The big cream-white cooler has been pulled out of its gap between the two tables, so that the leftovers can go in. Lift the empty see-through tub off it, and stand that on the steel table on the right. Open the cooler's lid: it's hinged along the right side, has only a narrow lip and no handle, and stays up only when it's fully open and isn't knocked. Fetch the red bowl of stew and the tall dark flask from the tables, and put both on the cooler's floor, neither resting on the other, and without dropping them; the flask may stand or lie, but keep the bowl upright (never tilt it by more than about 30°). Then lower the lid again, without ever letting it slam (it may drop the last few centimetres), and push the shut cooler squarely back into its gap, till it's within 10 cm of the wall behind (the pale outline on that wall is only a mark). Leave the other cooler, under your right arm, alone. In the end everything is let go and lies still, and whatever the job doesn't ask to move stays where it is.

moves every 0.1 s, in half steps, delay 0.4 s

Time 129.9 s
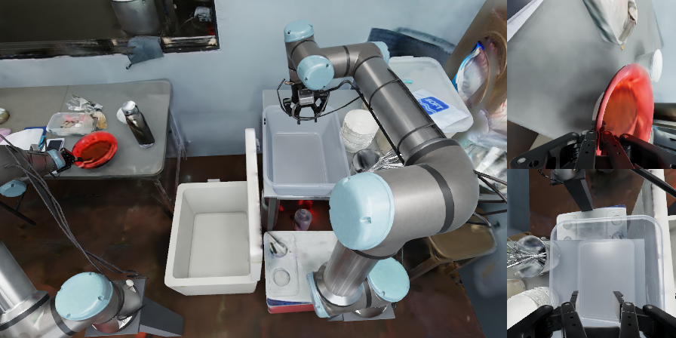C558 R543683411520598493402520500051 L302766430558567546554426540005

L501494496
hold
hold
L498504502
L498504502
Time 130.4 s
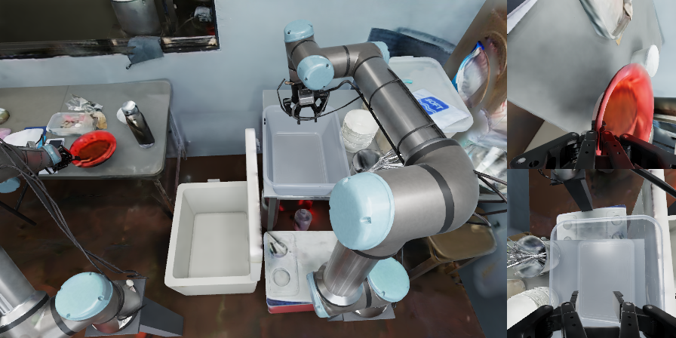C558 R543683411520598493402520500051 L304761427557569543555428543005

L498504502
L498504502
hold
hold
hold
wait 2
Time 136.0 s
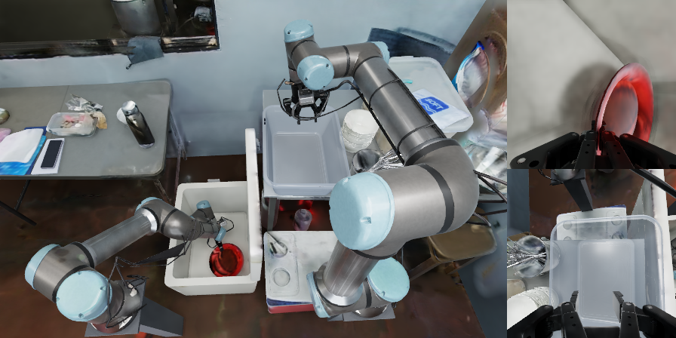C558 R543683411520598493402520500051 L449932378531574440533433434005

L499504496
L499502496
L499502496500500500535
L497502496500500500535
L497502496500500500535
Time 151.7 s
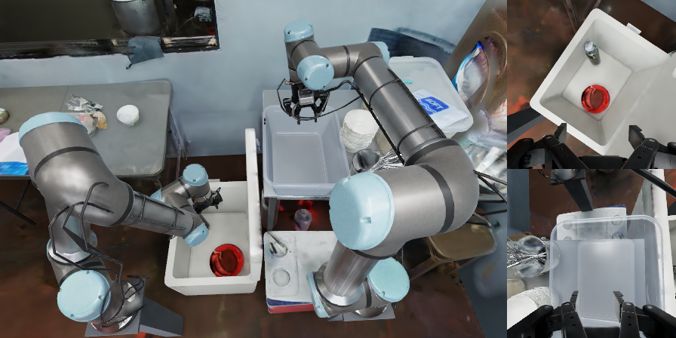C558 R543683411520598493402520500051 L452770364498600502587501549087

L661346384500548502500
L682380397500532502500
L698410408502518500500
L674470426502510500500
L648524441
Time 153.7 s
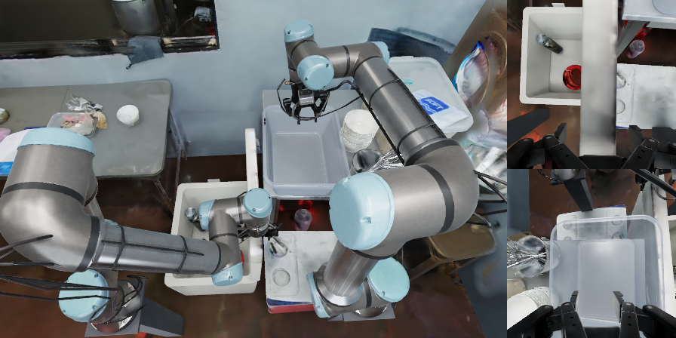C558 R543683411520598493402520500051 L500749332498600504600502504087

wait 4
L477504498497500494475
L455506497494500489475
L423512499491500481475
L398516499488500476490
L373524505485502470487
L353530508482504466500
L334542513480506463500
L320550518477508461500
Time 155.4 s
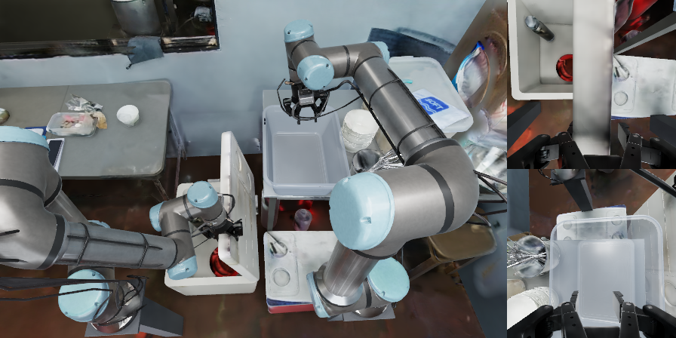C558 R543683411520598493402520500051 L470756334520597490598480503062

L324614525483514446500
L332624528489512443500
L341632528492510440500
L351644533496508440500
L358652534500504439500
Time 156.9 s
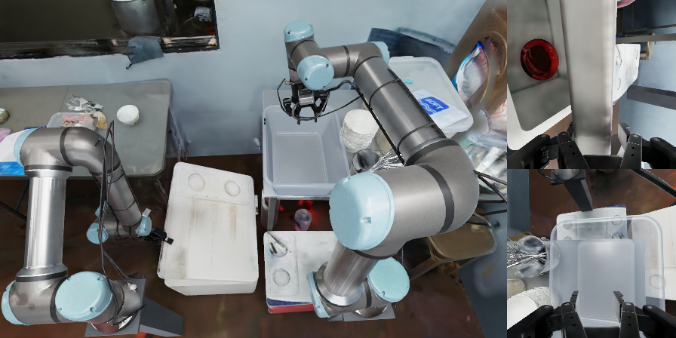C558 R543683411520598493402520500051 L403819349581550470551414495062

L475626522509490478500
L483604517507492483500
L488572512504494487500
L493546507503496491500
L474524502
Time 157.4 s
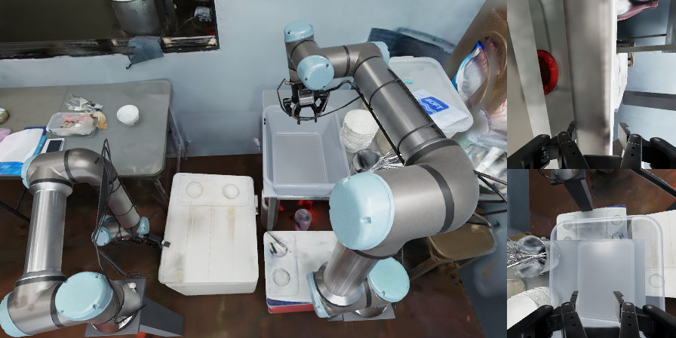C558 R543683411520598493402520500051 L396845354590536477535407493062

L455512499
L441504498
L434502495
L447500497
L463500498
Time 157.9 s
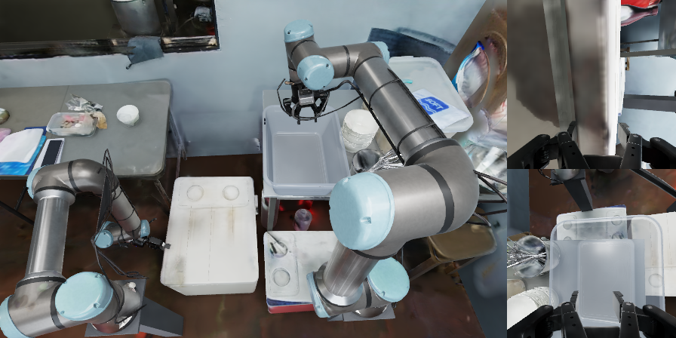C558 R543683411520598493402520500051 L393853356593532480531405492062

L478500500
L488500500
L494500501
hold
hold
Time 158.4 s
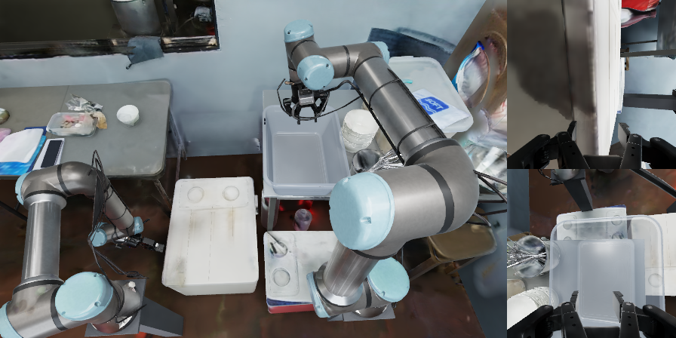C558 R543683411520598493402520500051 L386853355593531480530405492062

hold
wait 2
L506476487499498508525
L512450474501496516525
L531420452494494536525
L546398436486494553525
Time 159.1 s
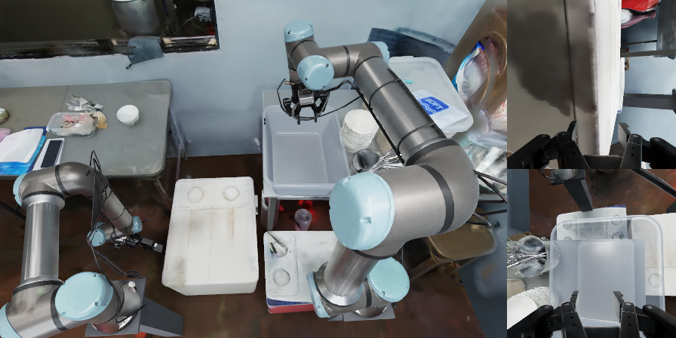C558 R543683411520598493402520500051 L385853355593531480530405492062

L558410436475496569513
L565426441466496579500
L569450450459496582500
L568468458455496584500
L574482457456496586500
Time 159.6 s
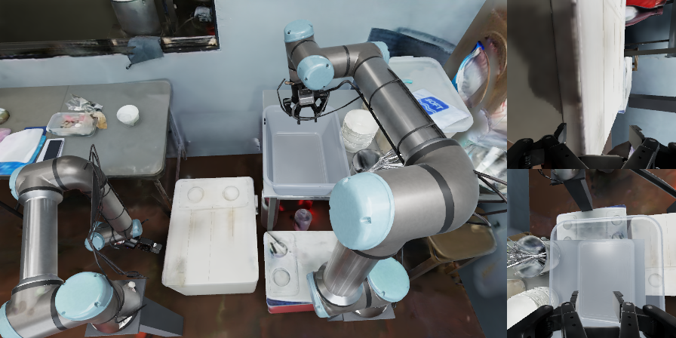C558 R543683411520598493402520500051 L388844350587545480545411496087

L580490456458496588500
L596502445470494588500
L609510433482494586500
L619520423501496579500
L624526415515496568500
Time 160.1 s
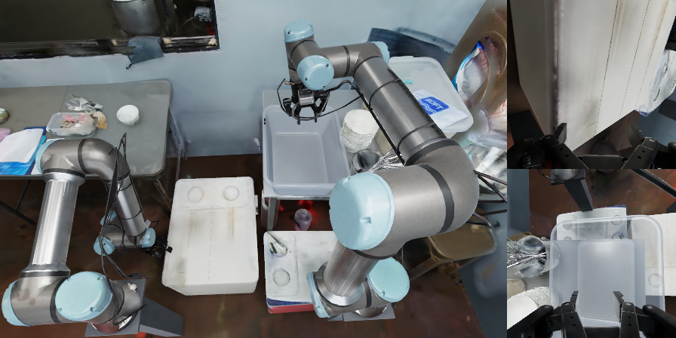C558 R543683411520598493402520500051 L399838342561572467579440513087

L625532410532498558500
L625536408542500546500
L622538407551504538500
L620540407556506531500
L618540407559506529500
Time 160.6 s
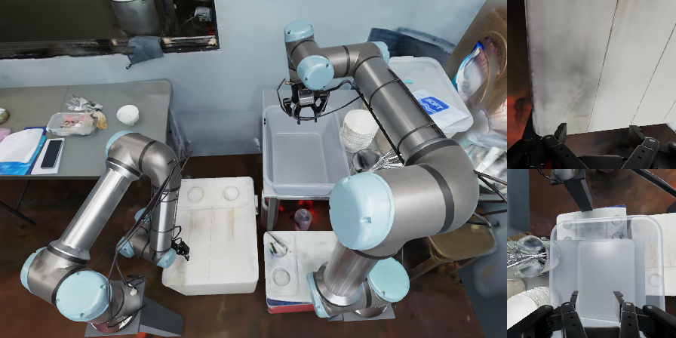C558 R543683411520598493402520500051 L416841332527590465596478517087

L618540407561508526500
L606554418556506521500
L593570426550506518500
L567586450536504512500
L542600471524504508500
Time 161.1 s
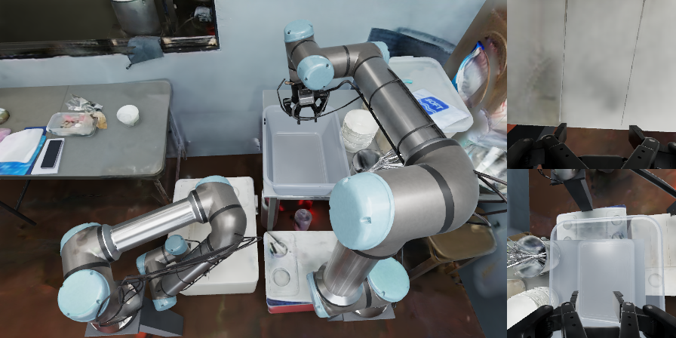C558 R543683411520598493402520500051 L435848318507599490599494511087

L521588494513502504500
L508576511507502503500
L502552514
L498532512
L497518509
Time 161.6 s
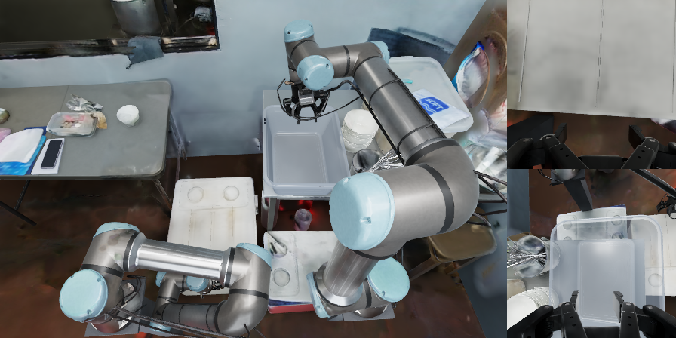C558 R543683411520598493402520500051 L446859310499599511600500507087

L497508505
L496504503
L496502501
L496502501
hold
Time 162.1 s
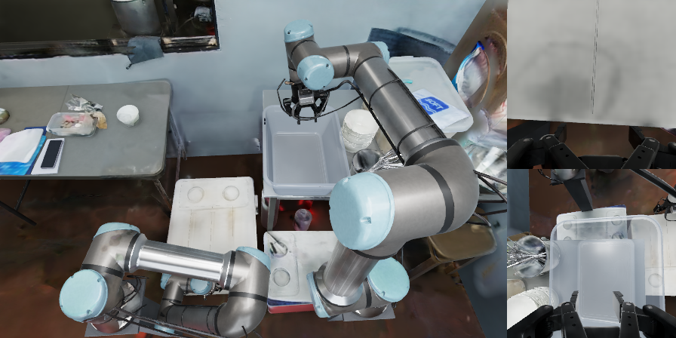C558 R543683411520598493402520500051 L447865312499599512600500507087

hold
hold
hold
hold
L501500504
L500500510
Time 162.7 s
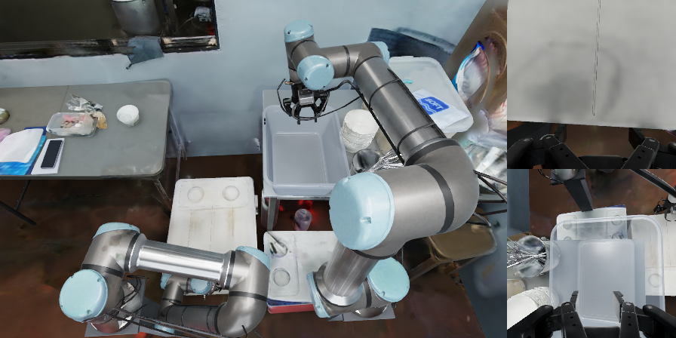C558 R543683411520598493402520500051 L446866312498599512600501507087

L499500520
L501500528
L500498538
L500498549
L499498543
L499498545
L500498547
L498498549
L498498551
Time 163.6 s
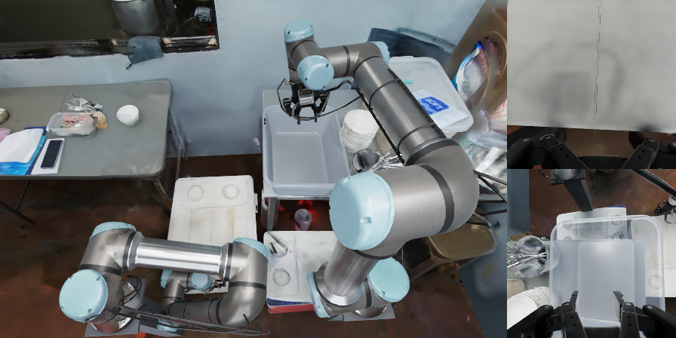C558 R543683411520598493402520500051 L446866317498599512600501507087

L499500553
L498500561
L498498559
L499498555
L499498555
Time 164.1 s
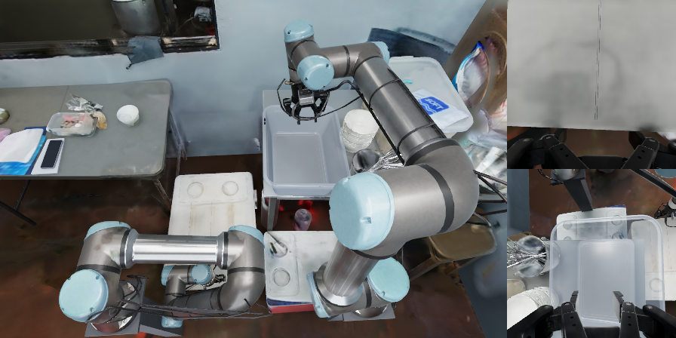C558 R543683411520598493402520500051 L446866322498599511600501506087

L499498565
L499498567
L499498569
L497498582
L498496585
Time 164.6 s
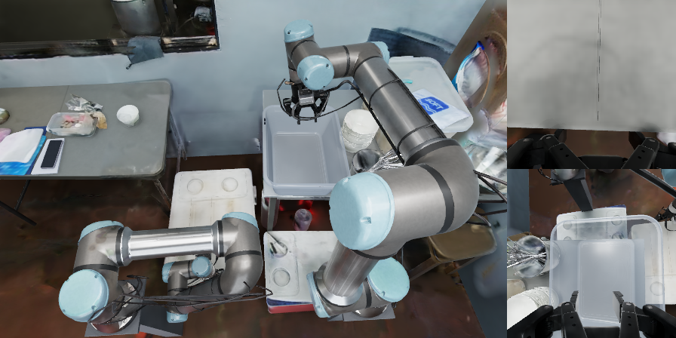C558 R543683411520598493402520500051 L445866328498599512600501507087

L499496591
L499496591
L499496602
L499496604
L499494614
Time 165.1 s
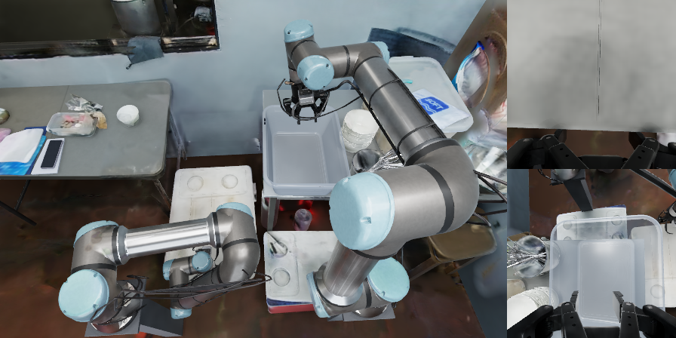C558 R543683411520598493402520500051 L445866332498599511600501507087

L500500500500500500500
L500500500
L502500488
L500500488
L499500492
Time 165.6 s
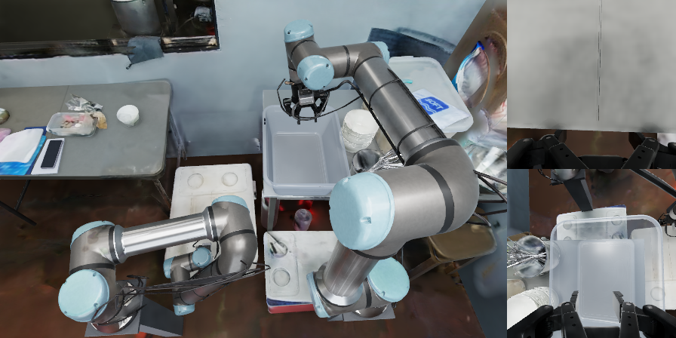C558 R543683411520598493402520500051 L444866337498599510600502506087

hold
hold
hold
hold
hold
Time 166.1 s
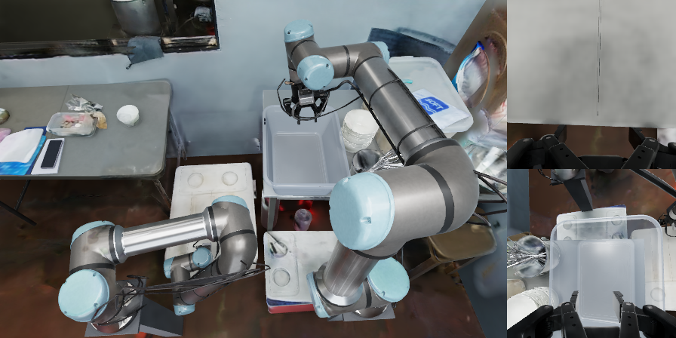C558 R543683411520598493402520500051 L445866335498599510600501507087

hold
L501500506
L500500510
L501500518
L500500526
L502498536
L501498542
L502498550
L503498556
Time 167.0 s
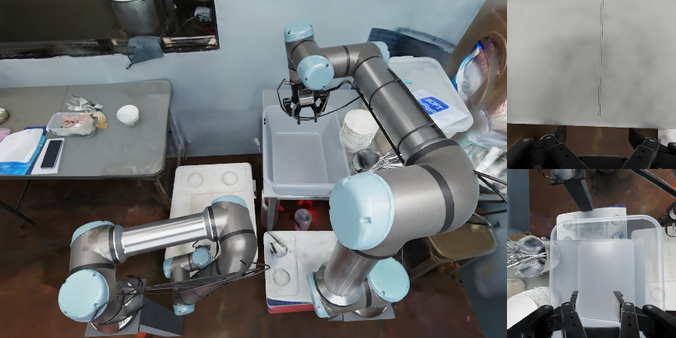C558 R543683411520598493402520500051 L444866336498599510600502506087

L502498548
L503498556
L501500569
L502498575
L503498568
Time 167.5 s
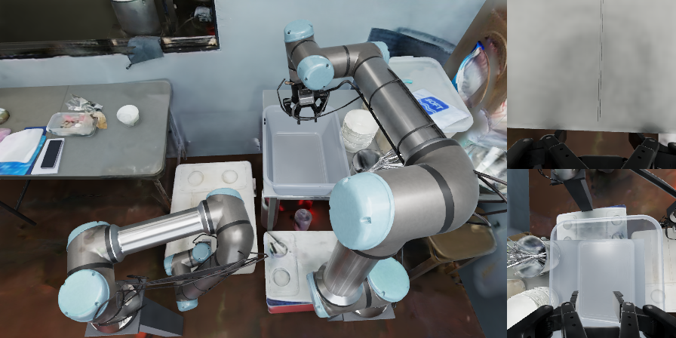C558 R543683411520598493402520500051 L444866340498599510600502506087

L503498564
L502498575
L503496568
L502496561
L503496564
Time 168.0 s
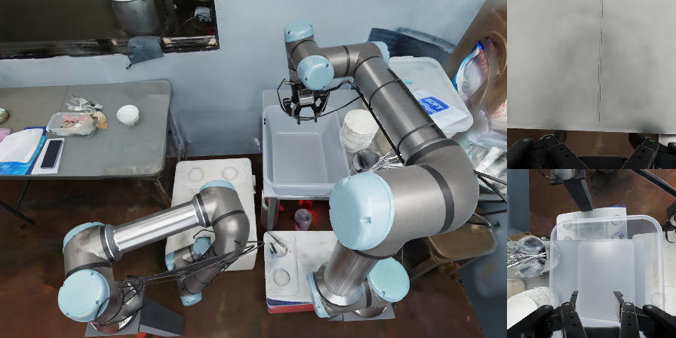C558 R543683411520598493402520500051 L443867346497600509600502506087

L504496572
L502496575
L503494579
L504496585
L505494588
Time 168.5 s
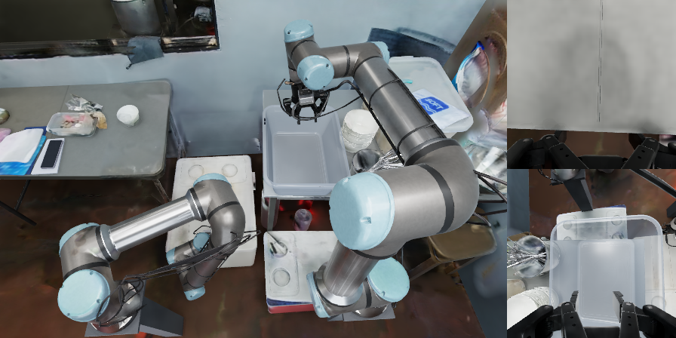C558 R543683411520598493402520500051 L443867352497600509600502506087

L504494585
L504494585
L504494583
L505494588
L505494590
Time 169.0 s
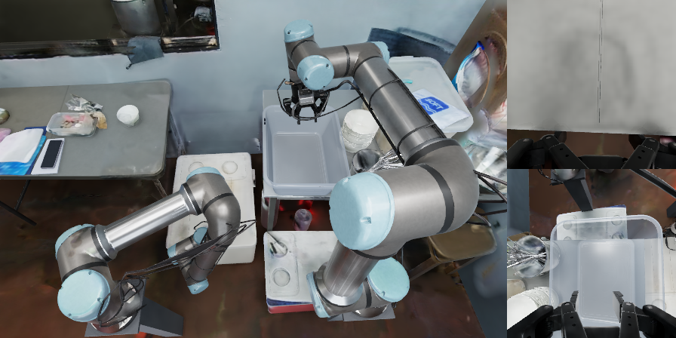C558 R543683411520598493402520500051 L443867358497600509600502506087

L505492590
L504494574
L503494581
L505492578
L504492586
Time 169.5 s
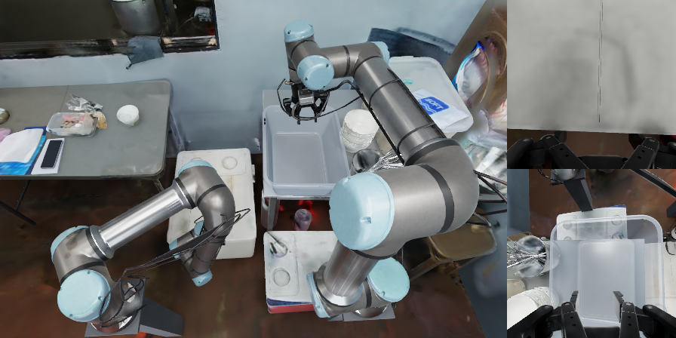C558 R543683411520598493402520500051 L442867364497600509600502506087

L507490588
L504492599
L506490594
L505490601
L506490609
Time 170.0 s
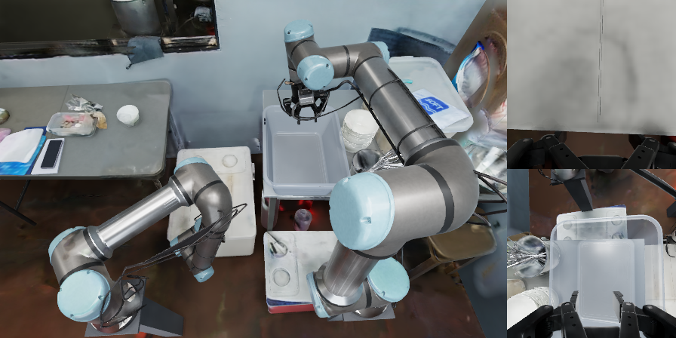C558 R543683411520598493402520500051 L442868368497600508600503506087

L506490621
L507488614506498497500
L506488625
L507486627506498497500
L506488635506498497500
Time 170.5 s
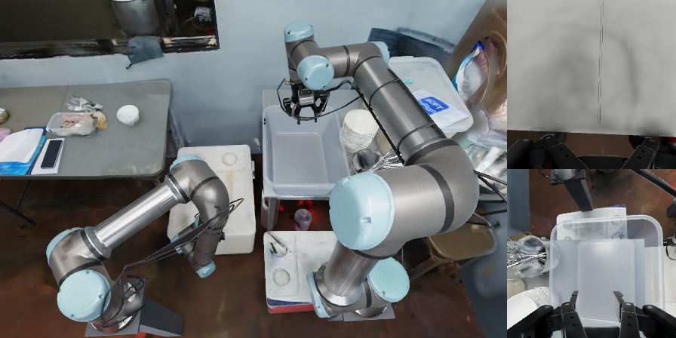C558 R543683411520598493402520500051 L441868371497600508600503506087

L506486625508498497500
L506486633506498497500
L504486635508498497500
L504486645508498497500
L500500500500500500500
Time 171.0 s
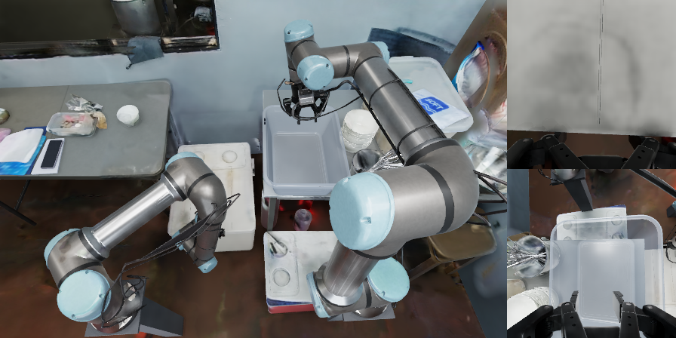C558 R543683411520598493402520500051 L441868377497600507600503506087

hold
L500498488
L502498488
L503498495
hold
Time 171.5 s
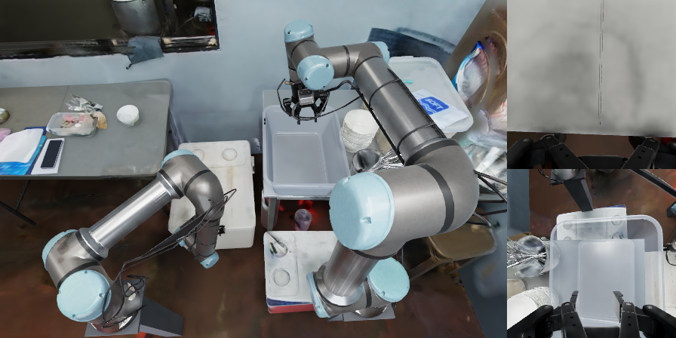C558 R543683411520598493402520500051 L441868379497600507600503506087

hold
hold
hold
L513490504508496497500
L524480508513494494500
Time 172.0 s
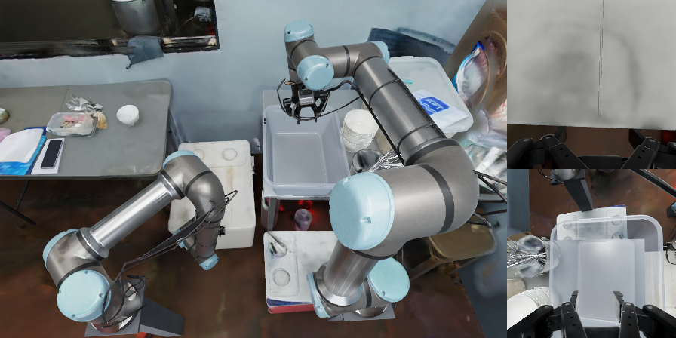C558 R543683411520598493402520500051 L441868378497600507600503506087

L523480516513494494500
L518484523510496496500
L511490533506498497500
L507494541
L502496548
L502496559
L502494559
L500494573
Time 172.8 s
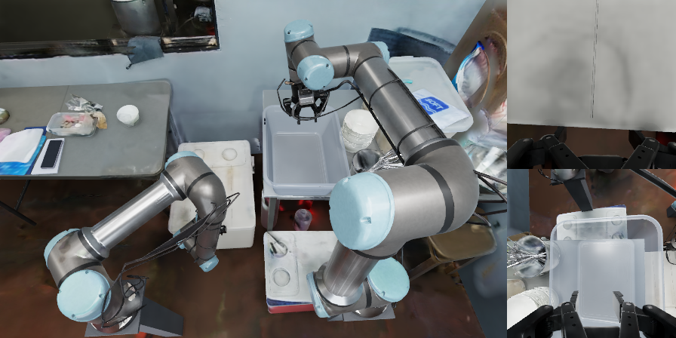C558 R543683411520598493402520500051 L444866380499599511600500508087

L501492577
L502492571
L500494583
L501490589
L500490595
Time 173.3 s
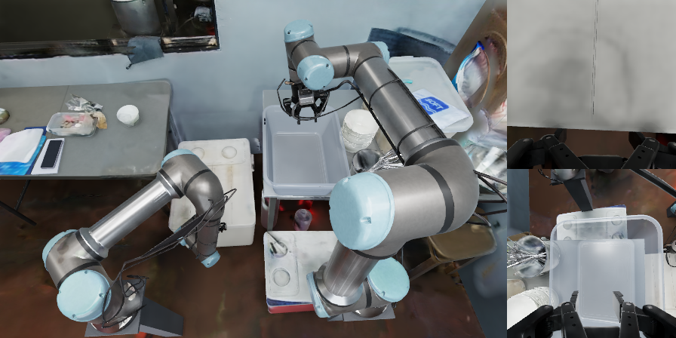C558 R543683411520598493402520500051 L443866383499599511600501508087

L500490597
L500490609
L502488609506498499500
L502488619506498497500
L502486619506498497500
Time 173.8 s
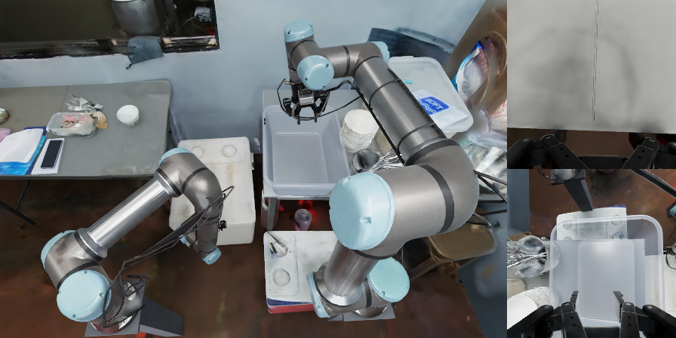C558 R543683411520598493402520500051 L443867387498599510600501507087

L502488623506498497500
L501486630506498499500
L501486642
L502484644506498499500
L502484644506498499500
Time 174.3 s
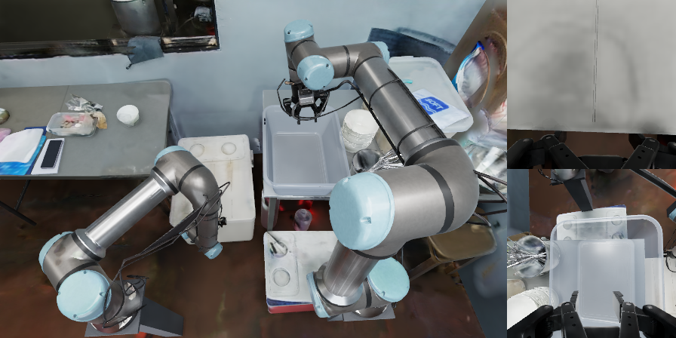C558 R543683411520598493402520500051 L443867391498599510600501508087

L502480633510498496500
L499486614
L497486616506498497500
L497486628506498497500
L499484626506498497500
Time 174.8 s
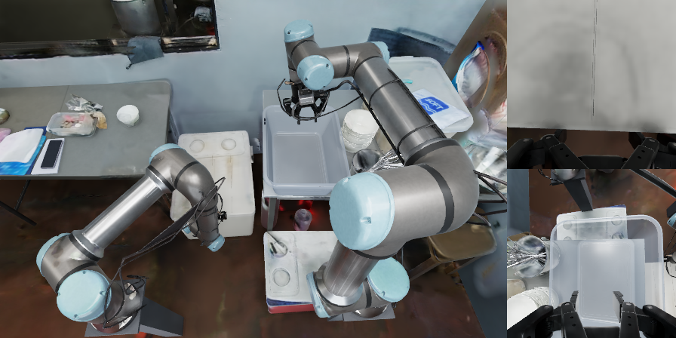C558 R543683411520598493402520500051 L443867400498599510600501508087

L497486628506498499500
L498484634506498499500
L498484646506498499500
L500500500500500500500
L500500500
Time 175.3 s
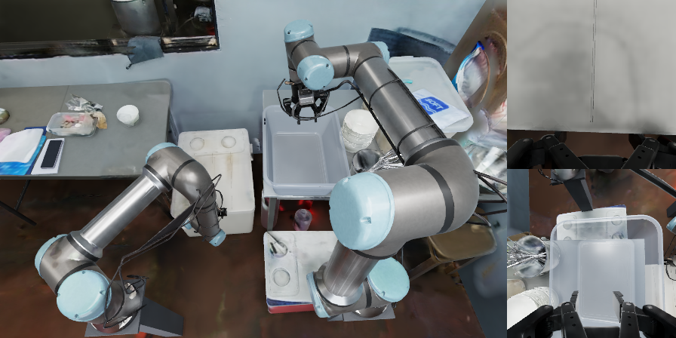C558 R543683411520598493402520500051 L442868403498600510600501508087

L502498486
L503498491
L502498498
hold
hold
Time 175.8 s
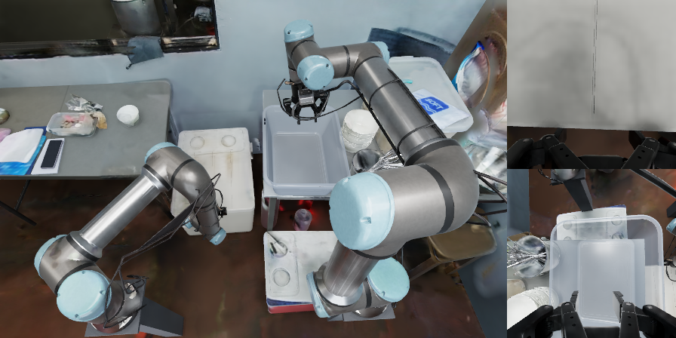C558 R543683411520598493402520500051 L442868404498600509600501508087

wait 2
L500490502504498499500
L501482506508498497500
L502482514506498497500
L502486522
L501490530
L498494539
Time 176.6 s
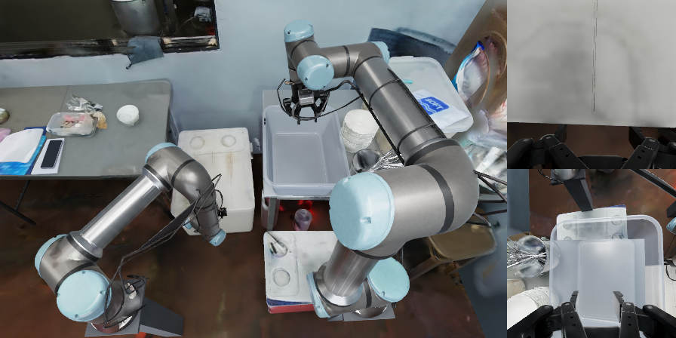C558 R543683411520598493402520500051 L442867404498599510600501508087

L497498545
L499498553
L498496551
L498496551
L498496551
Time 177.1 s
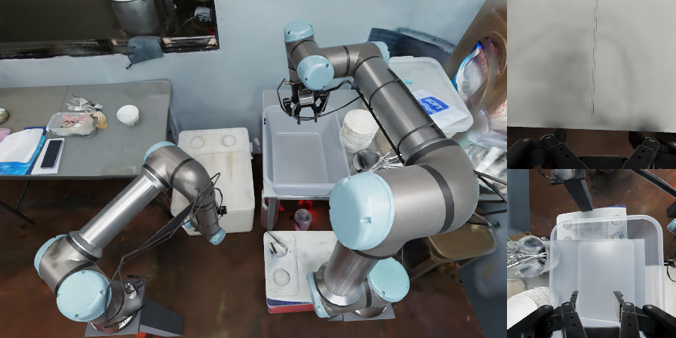C558 R543683411520598493402520500051 L442866406499599511600500508087

L499496553
L498496561
L498496571
L497494567
L498496561
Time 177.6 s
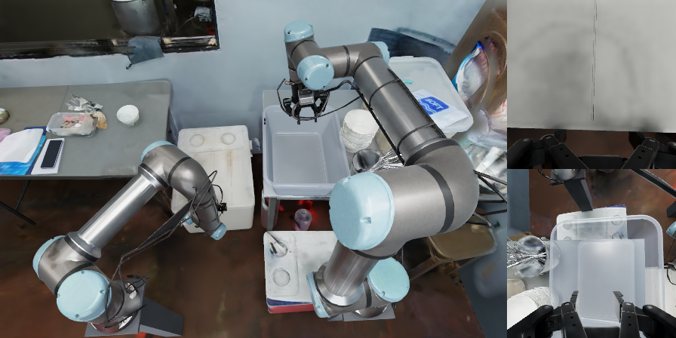C558 R543683411520598493402520500051 L442866410499599511600500508087

L497498555
L498498549
L498498549
L498498547
L498478512
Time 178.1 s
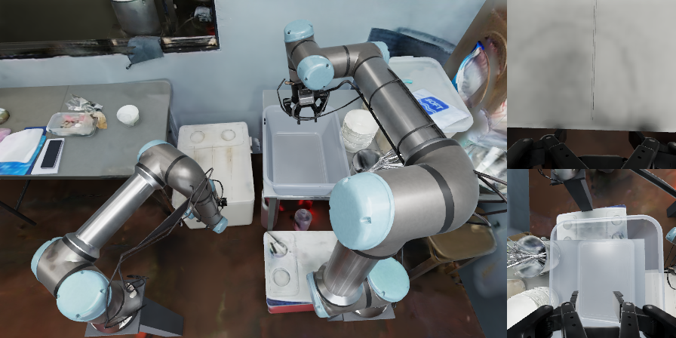C558 R543683411520598493402520500051 L442866418499599511600500508087

L499458484
L501414457
L503376431
L503348422
L503326431
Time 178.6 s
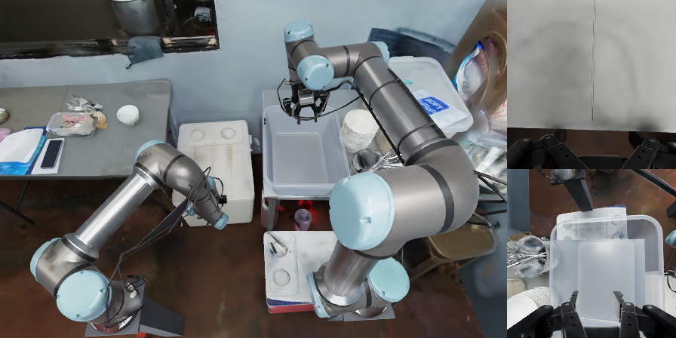C558 R543683411520598493402520500051 L442865421499599511600500508087

L502360451
L501402469
L500444486
L499472494
L500500500
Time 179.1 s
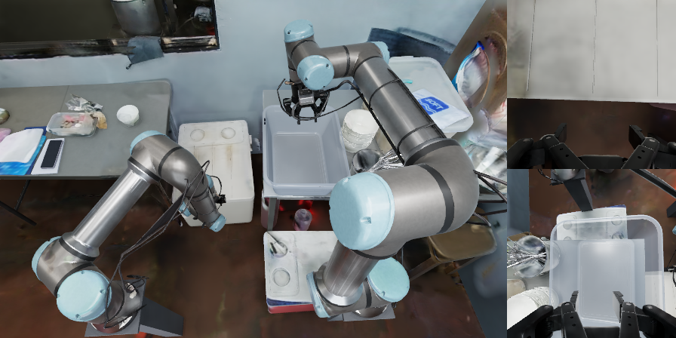C558 R543683411520598493402520500051 L442845412499599512600500509087

L500500500
hold
hold
hold
hold
